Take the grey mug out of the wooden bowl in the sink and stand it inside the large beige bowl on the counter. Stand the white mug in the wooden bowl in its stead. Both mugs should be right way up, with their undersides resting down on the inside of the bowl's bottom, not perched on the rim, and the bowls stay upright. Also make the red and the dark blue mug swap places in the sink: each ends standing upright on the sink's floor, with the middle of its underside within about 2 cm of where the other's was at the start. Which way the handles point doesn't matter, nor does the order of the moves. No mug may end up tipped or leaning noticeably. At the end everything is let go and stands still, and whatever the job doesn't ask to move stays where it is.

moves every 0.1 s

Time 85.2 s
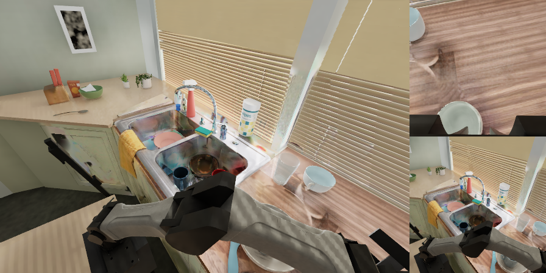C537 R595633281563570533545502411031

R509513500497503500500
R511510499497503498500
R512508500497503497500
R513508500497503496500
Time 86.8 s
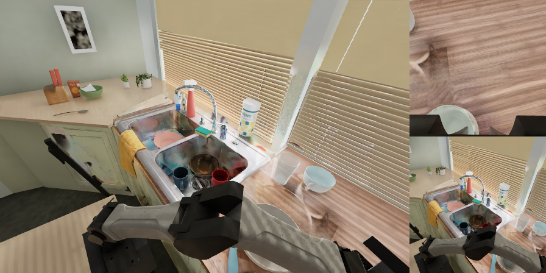C537 R598641281564570531544500410031

R501506501
R500503500
R500499498
R500499498
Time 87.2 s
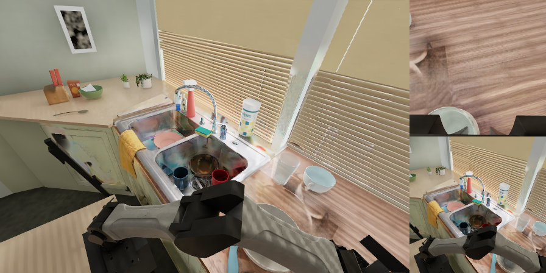C537 R599643281564571530542499409031

hold
R499498499
R499498499
R499498499
R500497499
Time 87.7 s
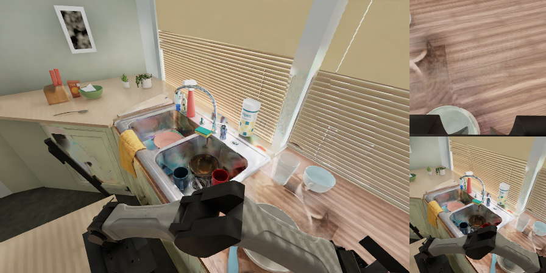C537 R598644281564571530542499409031

R500497500
R500496500
R500497500
R500497500
R500497501
R500497501
R500497501
R500497500
R500497500
R500497501
R500497501500500500468
R500497500500500500468
R500497500500500500482
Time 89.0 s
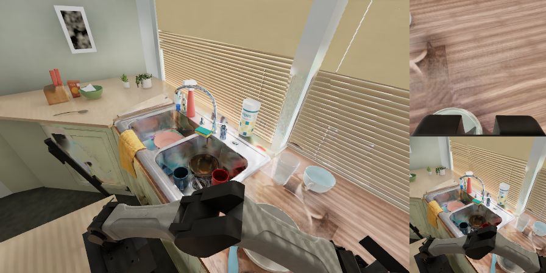C537 R598643281564571530542500409008

R500498500500500500492
R500498500500500500492
R500498500500500500492
R503489499
R505480499
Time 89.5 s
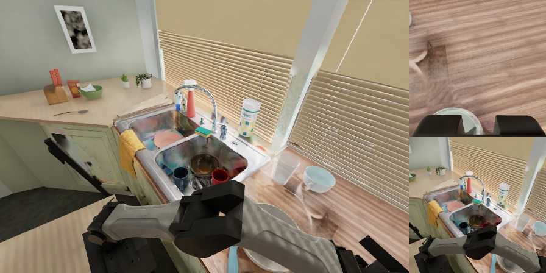C537 R598643281564571530542500409008

R507463499501500496492
R510449499503500491492
R506437502505499489492
R503416507506498486492
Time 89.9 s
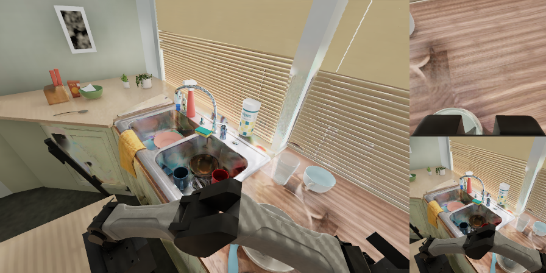C537 R599637282565570530542500409008

R503419506506498486492
R497414515504498488492
R489418525503497492492
R480437534502496500492
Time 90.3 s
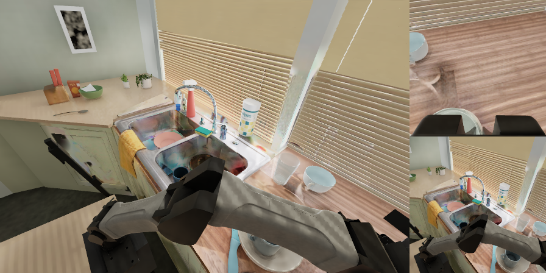C537 R598615283571563531542497409008

R475451540501496505492
R473462546499496508492
R480471535498498506492
R480470531498499503492
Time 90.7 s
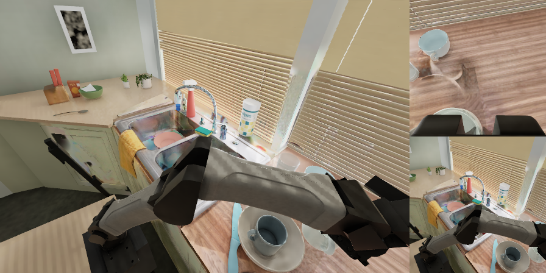C537 R591610297562570535548502412008

R480465527497501500492
R476464530497501499492
R481468522
R482476528
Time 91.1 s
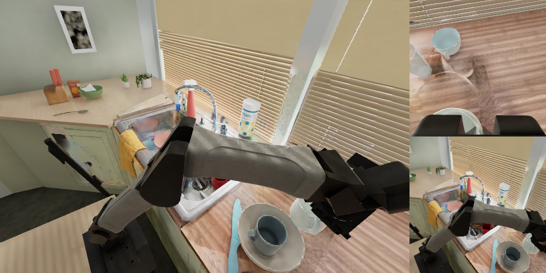C537 R584604305560572534548500413008

R481484532500500498492
R478489535
R490484527500500494492
R494479528500500491492
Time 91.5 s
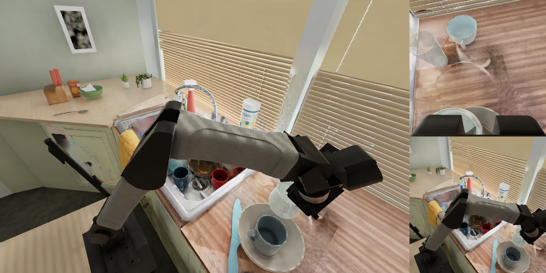C537 R574607315554577535551504414008

R496477529500500489492
R491479533500500489492
R496479528501500490492
R497482530502500490492
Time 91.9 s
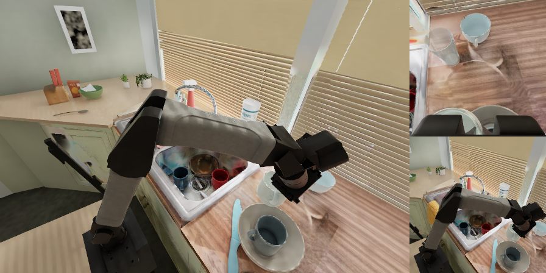C537 R567608325553577536553503415008

R497484530502501489492
R491488533501501490492
R496486527501501491492
R498485531502500490492
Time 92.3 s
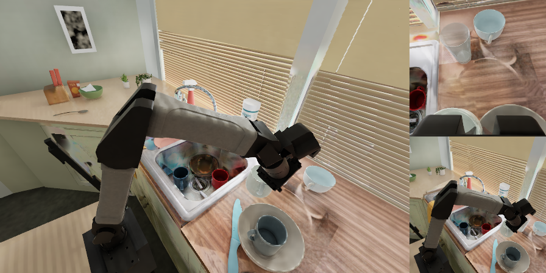C537 R561610333552577536554502416008

R498486531502501489492
R493489534502501490492
R496487528503501491492
R497488531503500490492
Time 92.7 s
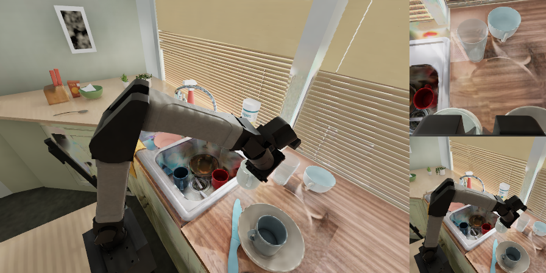C537 R555613342552577537557501418008

R498489531503501490492
R494492534503501490492
R498489529504501490492
R497490531504501491492
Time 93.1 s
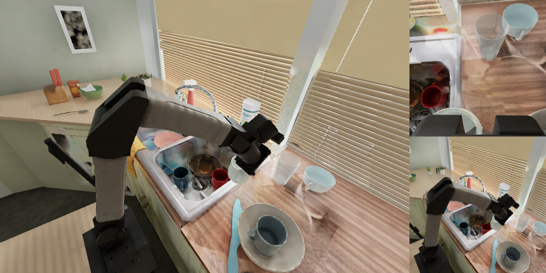C537 R548617352551577538559501419008

R498490532504501490492
R495492536504501490492
R498490531505501491492
R497492532505501491492
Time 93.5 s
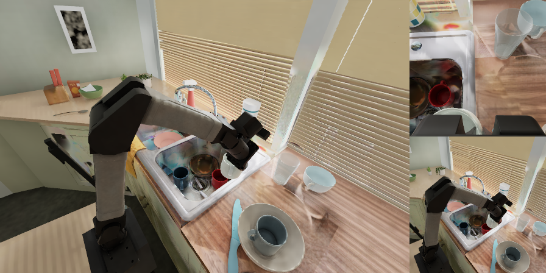C537 R542621361550577539561500421008

R498493533505502491492
R496496537505502491492
R498494531505501492492
R498497533506501492492
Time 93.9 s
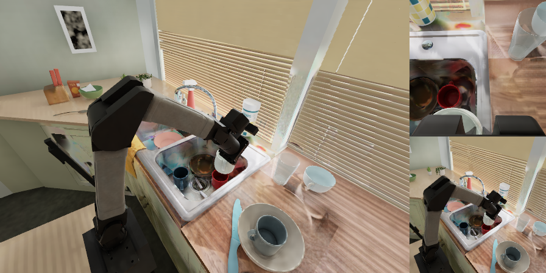C537 R537623370551576540563499422008

R498502534505502493492
R495508537505502493492
R498507532504501494492
R496513534504501496492
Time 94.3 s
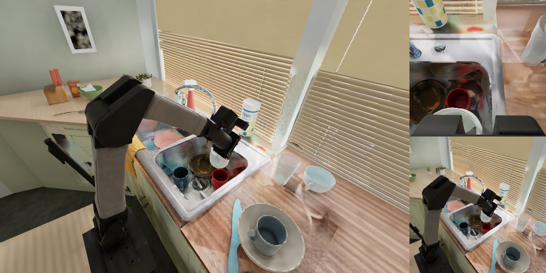C537 R532625379552574543565498424008

R496518533503502496492
R494522537503502496492
R496517531504502496492
R495517533504501497492
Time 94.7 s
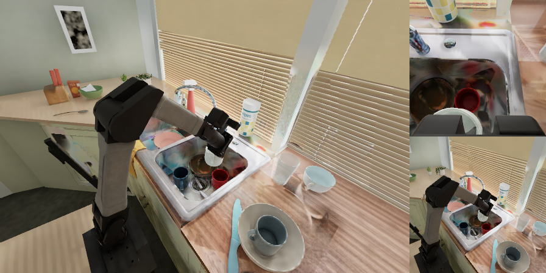C537 R527632387551575543566498425008

R496517533504502496492
R496520538504502496492
R498515533505502496492
R498513537506501495492
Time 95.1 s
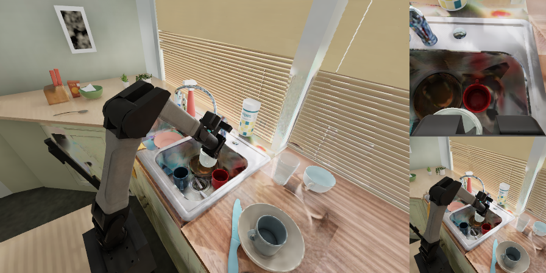C537 R521640394549577542567497426008

R501510540507502494492
R501513545507502494492
R503508541507501494492
R503508543508501494492
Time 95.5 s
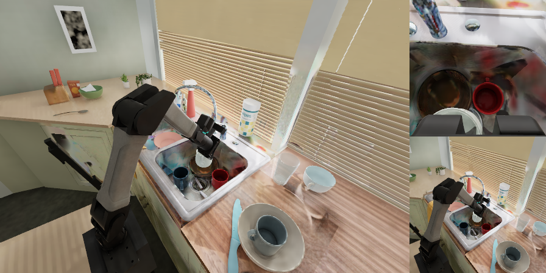C537 R516648401548577542569496428008

R505508544508502494492
R505512549509502494492
R505507542508502494492
R503511540508502495492
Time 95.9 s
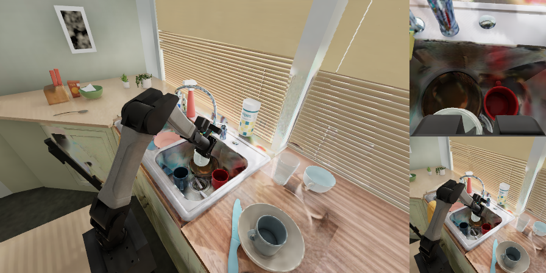C537 R514654408548576543569496428008

R504513539508502495492
R507514541508502494492
R506514538508502495492
R507511534508502495492
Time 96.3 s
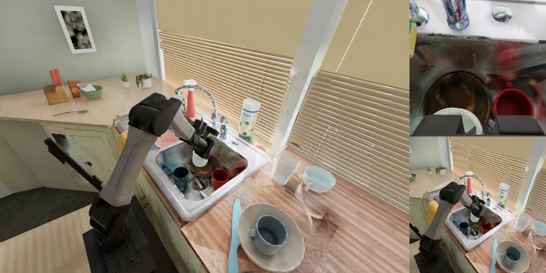C537 R512663415548576543570496429008

R509507531508502495492
R511504528508502495492
R511500526508502495492
R511499524508502495492
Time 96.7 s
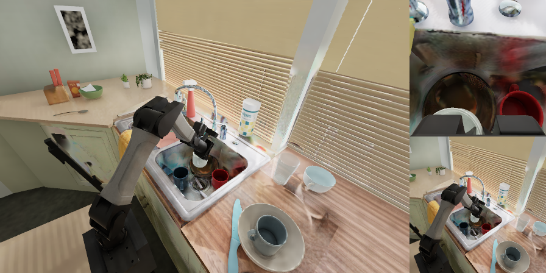C537 R512667418549576543570496429008

R510499523508502495492
R510501523507501496492
R510502523507501496492
R510502522507501496492
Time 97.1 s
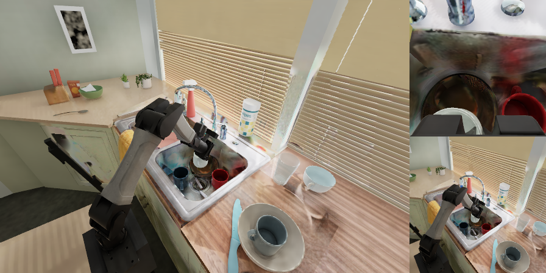C537 R513669419549576543570496428008

R509500521507501496492
R508497520507501496492
R508495519507501496492
R508493520507501496492
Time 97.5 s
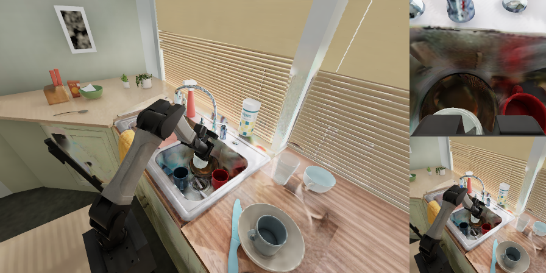C537 R513670419549576543570496428008

R508493520507501496492
R508493519507501496492
R506494516507501496492
R504496510505501497492
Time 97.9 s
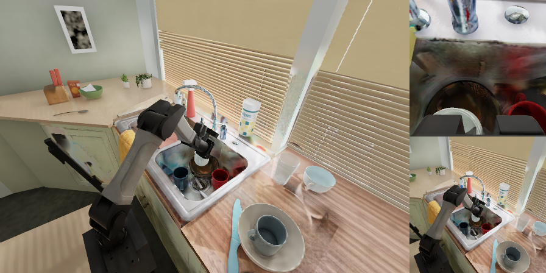C537 R514669424551572546569497428008

R503499505503501498492
R502500502
hold
hold
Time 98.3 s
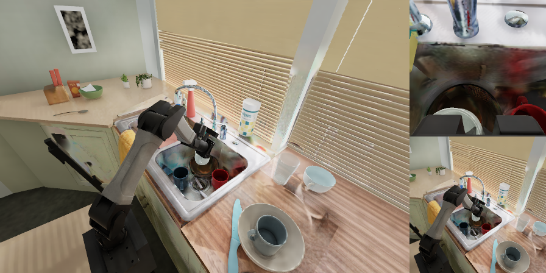C537 R515669424552571547569498428008

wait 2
R503510502
R506521505
R508528506
R507531503
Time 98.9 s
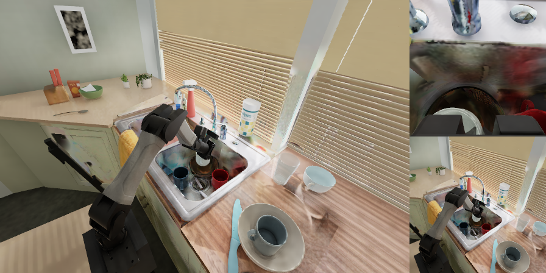C537 R516675427553570548569498427008

R506526501
R506520502
R506509503
R506507503
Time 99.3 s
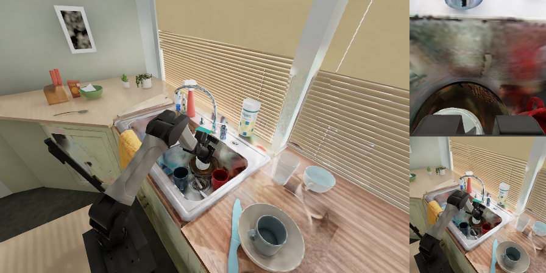C537 R516682428552571547569497427008

R506506502
R506508502
R505509499
R504510497
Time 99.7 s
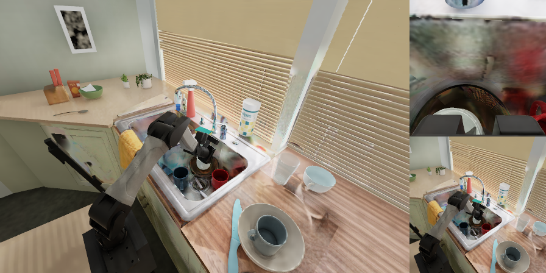C537 R517684429553570548569498427008

R504510497
R505510497
R505509498
R505506497
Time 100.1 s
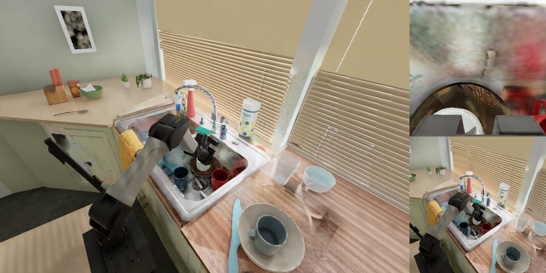C537 R517686429553571548569498427008

R505503497
R505501497
R504501497
R504502497
R504502496
R503502497
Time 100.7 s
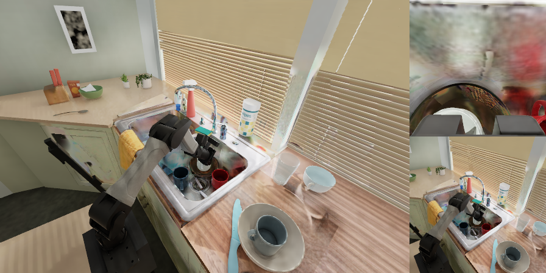C537 R518687429553570547568498427008

R502501498
hold
R497501500
R497501500
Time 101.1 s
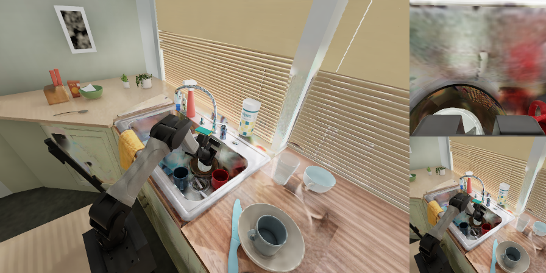C537 R519687428553570547568497427008

R497501501
R497501501
R498501500
R498501500
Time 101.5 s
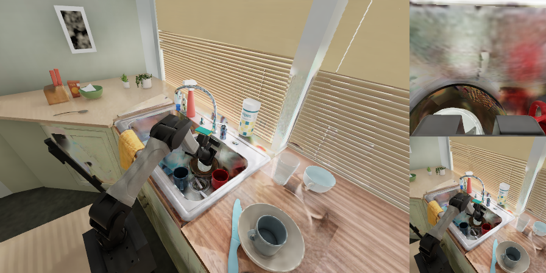C537 R519687428553571547568497427008

R498501500
R498501500
hold
R499502499
R500504499
R500505499
R500506499
R499506499
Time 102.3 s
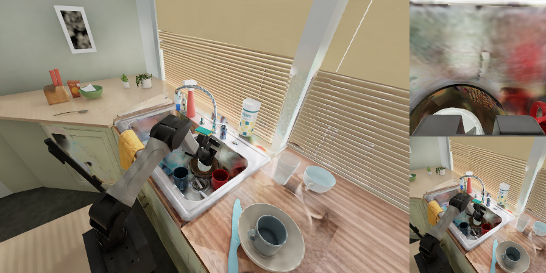C537 R519687429553570548569498427008

R499506499
R499506498
R499506497
R498506497
R498506497
R498506497
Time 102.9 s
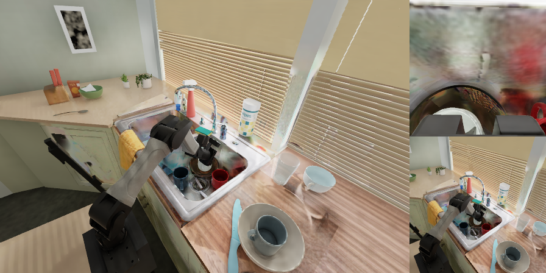C537 R519687429553570548569498427008

R498506497
R498506496
R498506496
R498505496
R499503498
R501501499
R501501499498500501520
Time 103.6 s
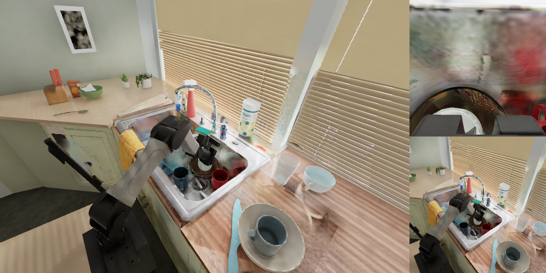C537 R520687430553569549569498427008

R499501498498500502520
R498501497497500502519
R497502496497500502500
R497502496497500502500
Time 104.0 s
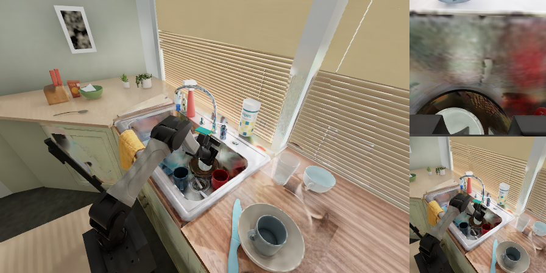C537 R520687431554568549569499427028

R497503494496500502500
R497492494496500502506
R497479495497500502506
R490461490
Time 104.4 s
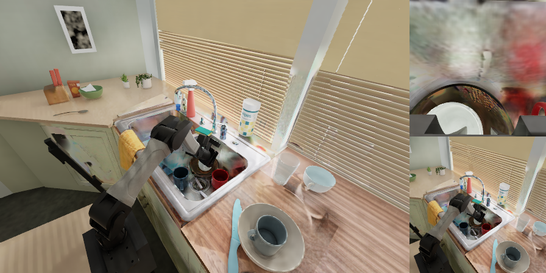C537 R519688429552572547569497428035

R484442486
R482426480499497501500
R484418482500495501500
R483420479498491503500
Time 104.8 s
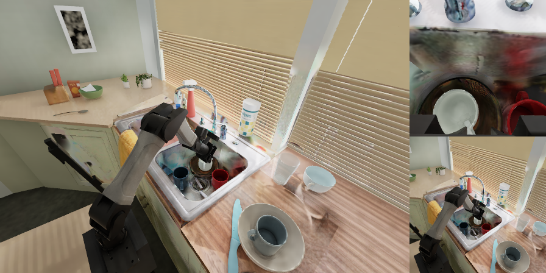C537 R514671422549574546570497429035

R481427472495489504500
R478437465492487506500
R477443459489486507500
R479450456489487507500
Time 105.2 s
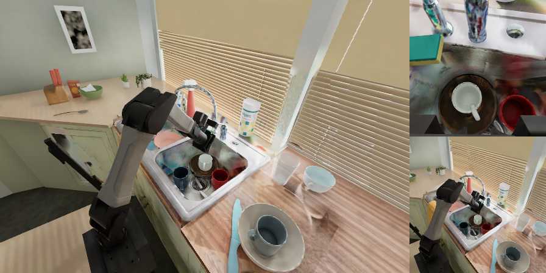C537 R509650416540578549578498438035

R480454456489488506500
R480461460490490505500
R480467463491491505500
R482473468493493504500
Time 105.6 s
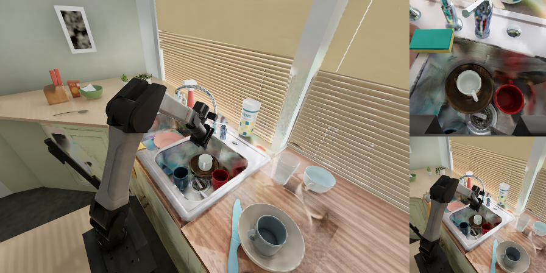C537 R505638408532582546584498445035

R485477471494495503500
R490483477496497502500
R493488482497498501500
R495491485
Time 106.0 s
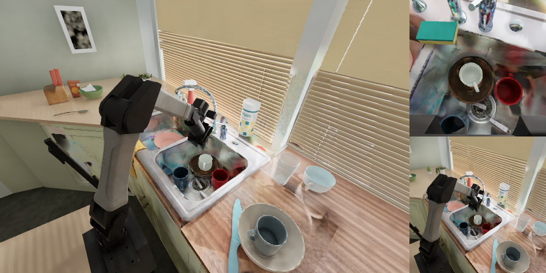C537 R503635405529585544585498448035

R497491487
R498490489
R498490490
R499490492
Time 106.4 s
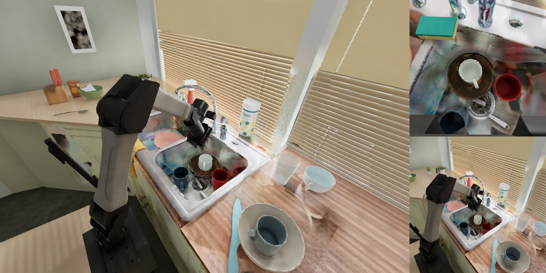C537 R502634402528586543586498448035

R500492496
R500497499
hold
R499503499
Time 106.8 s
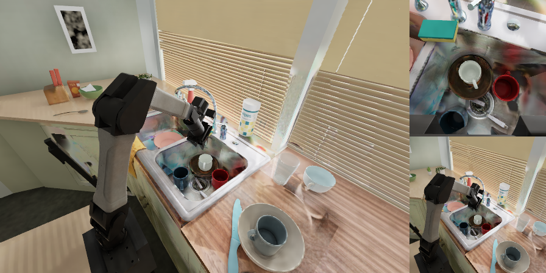C537 R502632402529585544586497449035

R500503500
R500502500
hold
hold
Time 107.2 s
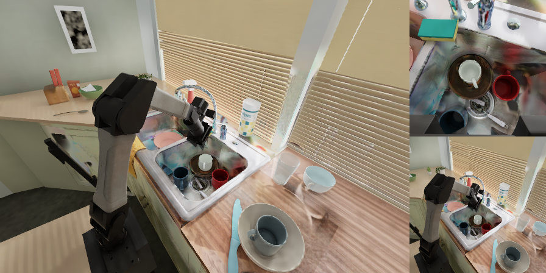C537 R502632402529585544586497449035

hold
hold
hold
hold
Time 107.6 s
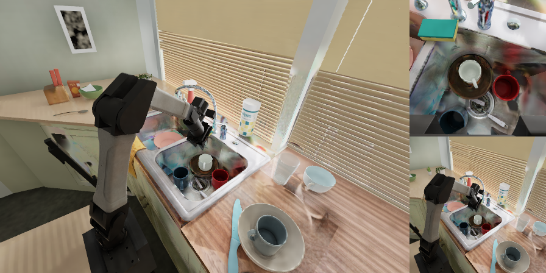C537 R502632402529585544586497449035

hold
hold
hold
hold
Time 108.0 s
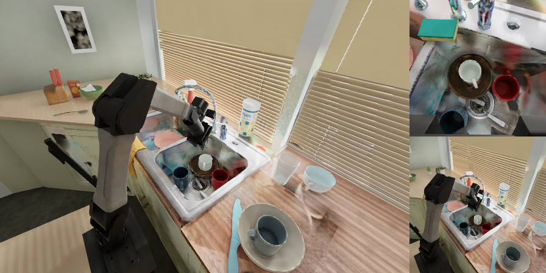C537 R502632402529585544586497449035

done
